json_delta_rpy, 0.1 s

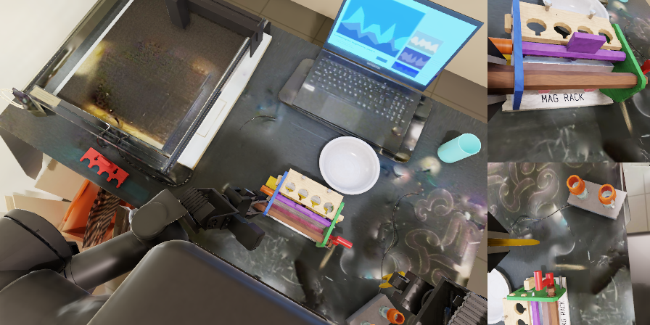R 261 -282 263, 22 3 -98, 8 100 4, 8. L 284 40 93, 45 -47 -76, -86 0 -51, 31. Camera 166 16 899, 24 13 -96, 49 -87 0

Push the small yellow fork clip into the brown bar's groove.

{"right": {"position": {"x": 2.8, "y": 9.5, "z": -2.3}, "rotation": {"roll": -2.6, "pitch": -3.3, "yaw": 1.1}, "grip": 0.00}, "left": {"grip": 0.00}}
